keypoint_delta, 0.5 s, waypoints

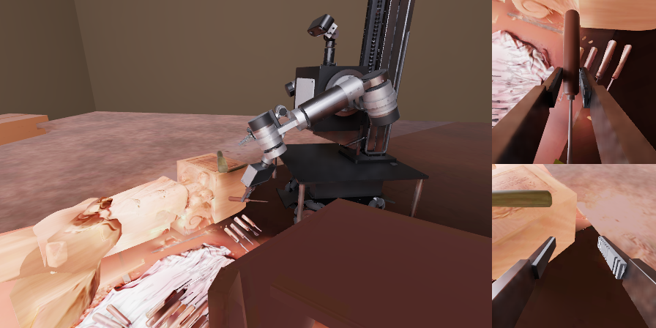R -31 408 1449, -78 62 -8, -10 0 99, 50. L -5 505 961, -44 89 9, 55 18 82, 19. Camera 702, 0 34 94, 100 0 0

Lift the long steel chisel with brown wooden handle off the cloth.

R500500500500500504501500495 L518429541498489525506492571
